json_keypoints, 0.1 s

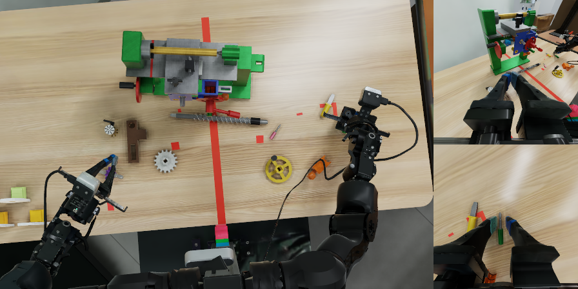R 344 -361 18, 46 -12 -88, -38 -92 -8, 15. L 268 217 227, 78 -57 -26, -59 -81 0, 0. Camera 175 0 1470, 8 -1 -100, -9 -100 0
{"right": {"points": [288.8, -347.1, 123.8, 350.7, -344.8, 19.5, 337.4, -377.0, 16.8]}, "left": {"points": [174.4, 285.3, 258.4, 262.2, 209.1, 226.7, 274.0, 225.2, 226.8]}}

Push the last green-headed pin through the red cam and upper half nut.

{"right": {"points": [290.8, -344.7, 122.1, 350.1, -348.8, 17.3, 342.7, -367.3, 15.8]}, "left": {"points": [174.5, 285.2, 258.2, 262.4, 209.1, 226.6, 274.1, 225.3, 226.7]}}
